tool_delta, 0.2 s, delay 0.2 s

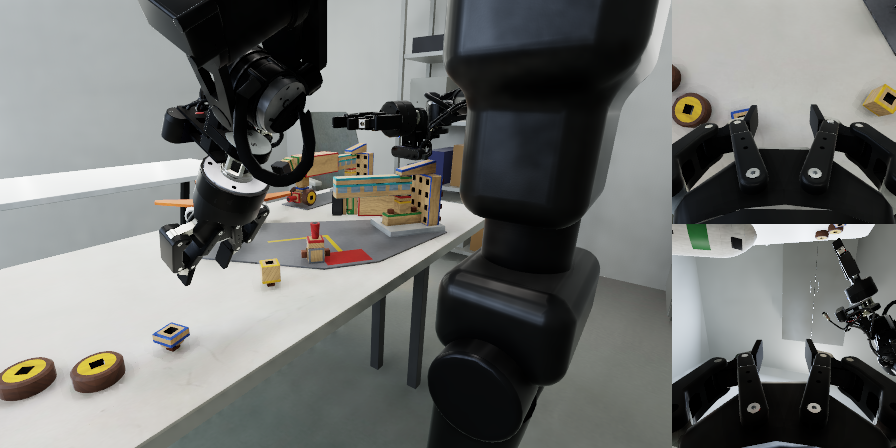R 16 27 757, -83 4 -55, 55 1 -83, 48. L -175 202 456, -42 84 34, 59 -3 81, 56. Camera 296, 0 29 96, 100 0 0

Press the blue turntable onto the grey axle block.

R500500500500500500499 L491467504510497488501
